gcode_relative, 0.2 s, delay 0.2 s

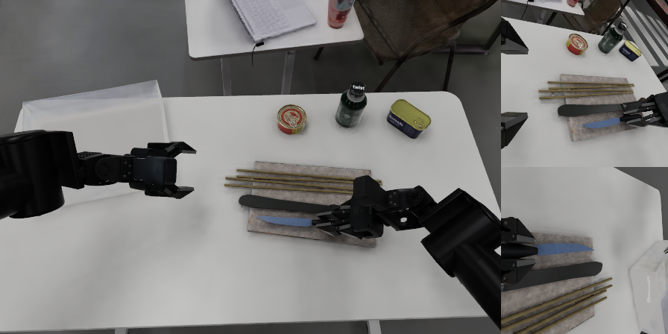R 448 -175 49, 13 75 -64, 99 -17 0, 19. L 528 114 152, 32 -67 -68, -87 8 -49, 69. Camera 145 -1 873, 47 -2 -88, -2 -100 0

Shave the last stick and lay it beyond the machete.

T1 G91 G1 X-0.3 Y0.8 Z-5.6 A0.0 B0.0 C0.0 S0.0
T2 G91 G1 X-0.2 Y-0.7 Z-0.2 A-0.2 B0.0 C-0.1 S70.3
